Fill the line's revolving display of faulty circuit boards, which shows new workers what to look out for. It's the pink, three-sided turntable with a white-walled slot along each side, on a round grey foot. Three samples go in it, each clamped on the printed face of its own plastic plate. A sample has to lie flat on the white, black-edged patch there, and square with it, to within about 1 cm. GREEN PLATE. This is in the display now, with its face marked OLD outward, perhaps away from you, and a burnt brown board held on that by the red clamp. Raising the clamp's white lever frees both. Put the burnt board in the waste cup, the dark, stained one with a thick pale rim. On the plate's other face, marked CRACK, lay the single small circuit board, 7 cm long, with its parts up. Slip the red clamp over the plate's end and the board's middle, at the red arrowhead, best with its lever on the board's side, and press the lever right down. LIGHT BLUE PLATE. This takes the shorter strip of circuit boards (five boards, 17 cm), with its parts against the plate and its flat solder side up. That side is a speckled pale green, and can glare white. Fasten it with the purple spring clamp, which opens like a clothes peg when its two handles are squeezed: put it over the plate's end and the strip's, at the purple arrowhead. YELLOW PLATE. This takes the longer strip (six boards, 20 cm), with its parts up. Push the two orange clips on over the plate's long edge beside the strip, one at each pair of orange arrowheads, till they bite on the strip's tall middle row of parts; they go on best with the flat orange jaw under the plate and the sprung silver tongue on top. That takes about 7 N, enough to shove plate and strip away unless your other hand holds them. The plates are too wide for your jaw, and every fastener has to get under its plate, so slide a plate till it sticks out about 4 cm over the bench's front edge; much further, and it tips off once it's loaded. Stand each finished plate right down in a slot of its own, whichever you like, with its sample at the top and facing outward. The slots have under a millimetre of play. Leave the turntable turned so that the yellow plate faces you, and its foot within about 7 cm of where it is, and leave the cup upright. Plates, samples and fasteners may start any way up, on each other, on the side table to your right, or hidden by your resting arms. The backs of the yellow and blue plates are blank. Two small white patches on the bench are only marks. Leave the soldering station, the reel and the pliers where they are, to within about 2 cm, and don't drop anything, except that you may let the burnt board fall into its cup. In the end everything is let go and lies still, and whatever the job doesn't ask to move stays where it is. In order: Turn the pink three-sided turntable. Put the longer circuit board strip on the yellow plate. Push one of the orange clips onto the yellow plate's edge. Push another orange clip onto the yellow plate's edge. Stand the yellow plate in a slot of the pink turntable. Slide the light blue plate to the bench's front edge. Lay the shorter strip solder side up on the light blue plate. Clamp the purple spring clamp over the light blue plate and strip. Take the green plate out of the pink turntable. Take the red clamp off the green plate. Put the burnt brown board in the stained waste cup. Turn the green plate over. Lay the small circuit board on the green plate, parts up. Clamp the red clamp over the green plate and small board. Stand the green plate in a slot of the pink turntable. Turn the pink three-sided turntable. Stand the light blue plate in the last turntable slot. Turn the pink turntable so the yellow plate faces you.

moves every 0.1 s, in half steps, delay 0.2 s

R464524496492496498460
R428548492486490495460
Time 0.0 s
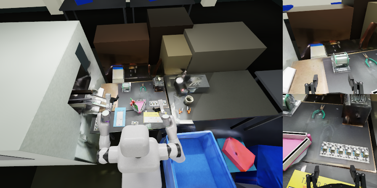C557 R536799402482559578597499524071e572789282 L423768420509526596600501491070e413794291

R402556492484486497460
R406556492484488495460
R404556492482488495471e467506544
R404556492482486497487e469504546
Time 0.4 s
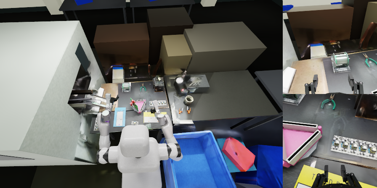C557 R521810400479568570595498530014e567791287 L423768420509526596600501491070e413794291

R416548497486486495500
R426542495488490497500
R454522497492494499500
R482506499e499498514
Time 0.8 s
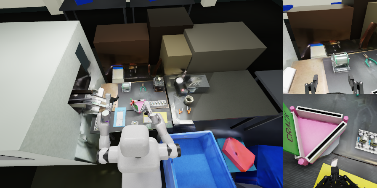C557 R505820398476576560592499538000e561792294 L423768420509526596600501491070e413794291

hold
hold
hold
hold
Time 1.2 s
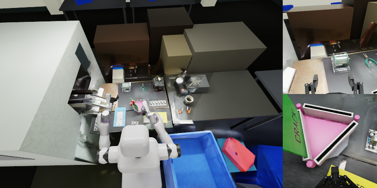C557 R502821398475577559592500539000e559792296 L423768420509526596600501491070e413794291

R492504503
R484508507
R475510508502500498500
R473508508
R464506496e493498516
R457500487e489500511
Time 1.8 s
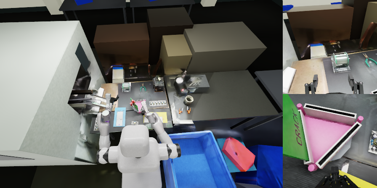C557 R500823399476577560592499539000e558792297 L423768420509526596600501491070e413794291

R455500487
R449498489
R444498493500500502500
R444498496e477496523
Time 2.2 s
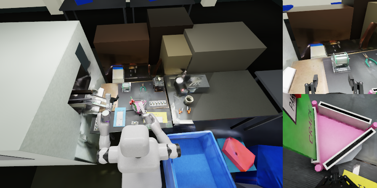C557 R491823397476577560592498539000e555792299 L423768420509526596600501491070e413794291

R446498505e482492533
R453496511500500500500
R469494510
R474494506e500492528
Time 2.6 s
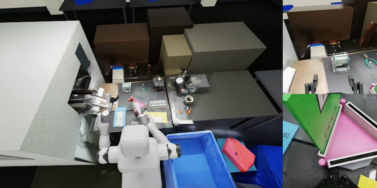C557 R482824398477577559592499538000e550792303 L423768420509526596600501491070e413794291

R480498507e510490533
R483496511
R483496511
R486496507
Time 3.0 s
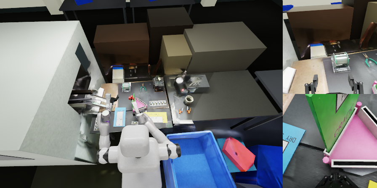C557 R477824399476577559592499538000e549790307 L423768420509526596600501491070e413794291

R492496498e519490523
R499498490e531490522
R506496492
R505496490
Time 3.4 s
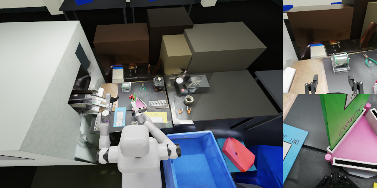C557 R475824398476577559592500538000e550789309 L423768420509526596600501491070e413794291

R501498484
R501502484e523494511
R499502490e521492515
R504496502
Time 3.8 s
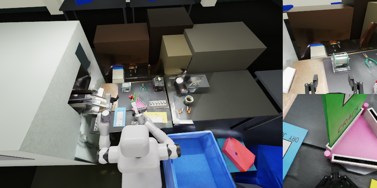C557 R475823395475577559592501538000e552789310 L423768420509526596600501491070e413794291

R500496502
hold
hold
R546498499496510500540
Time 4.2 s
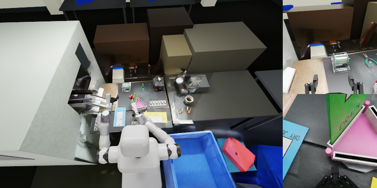C557 R476823396476577559592499538000e555788310 L423768420509526596600501491070e413794291

R590496496490520497540
R617498495488524497540
R613498493488524499540e538504468
R617498493488524499530e542500473
R616496497490524497518
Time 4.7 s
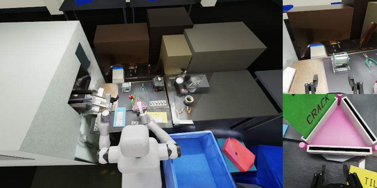C557 R495822395485582556597501524052e559789305 L423768420509526596600501491070e413794291

R615496495492524498505
R609498493492524498500
R595498494492520498500e545490485
R578498497492518498500e559482494
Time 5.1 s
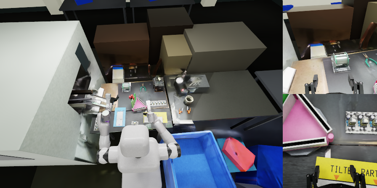C557 R518821394496585552600500508069e568788301 L423768420509526596600501491070e413794291

R552498501496510496500
R524496502498504494500e506498494
R514492507501500492500e463522478
R502496502e442538464
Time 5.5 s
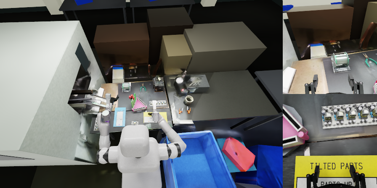C557 R527822393499587550600500501069e578784302 L423768420509526596600501491070e413794291

Re438540462
Re442540462
Re442540462
R499510518e543450555
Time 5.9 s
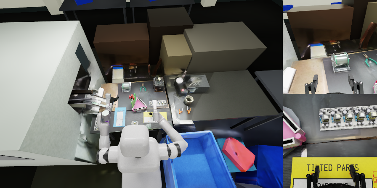C557 R528821394500586551600500501069e581781305 L423768420509526596600501491070e413794291

R498518536e538448567
R519508545502502492500
R508510535
R500516526
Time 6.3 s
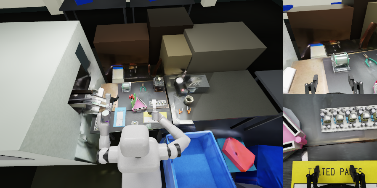C557 R527824397500587549600500500069e585776311 L423768420509526596600501491070e413794291

R499514522
R499510518
R499510514e501490516
R499506508e505488514
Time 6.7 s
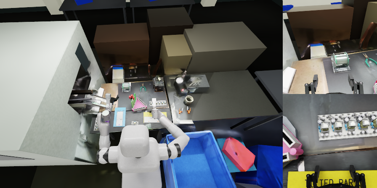C557 R527826403501587550600499500069e583776314 L423768420509526596600501491070e413794291

R504506506
R504512504
R504516502
R502514500
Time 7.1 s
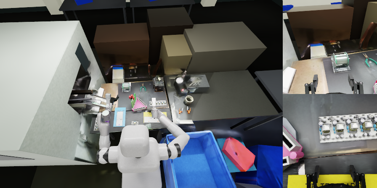C557 R527828404501587550600499500069e584775316 L423768420509526596600501491070e413794291

R500510498
R500506498
R500504498
R500504498
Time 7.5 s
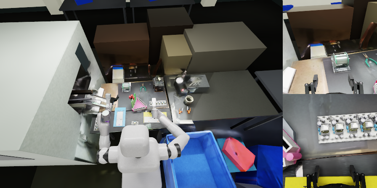C557 R527829404501587550600499500069e584775315 L423768420509526596600501491070e413794291

R500504498
R500504498
R500504498
R500504498
R500504496
R501504492
R501504490
R501504490
R510502471
R517504449
R528508442498496500500
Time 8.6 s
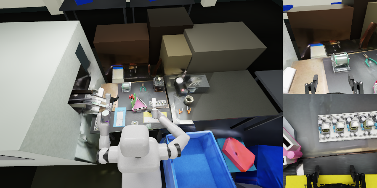C557 R527829402501587550600499500069e585774313 L423768420509526596600501491070e413794291

R532510442e551476461
R536508442498496498500
R534510440498494498500
R525512459
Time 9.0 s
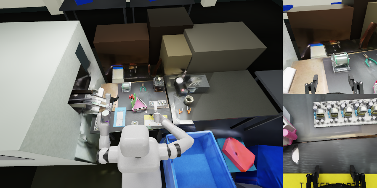C557 R532829391499586551600500502069e593772307 L423768420509526596600501491070e413794291

R522510463
R522510461496498498500
R523508459
R520508461e527476478
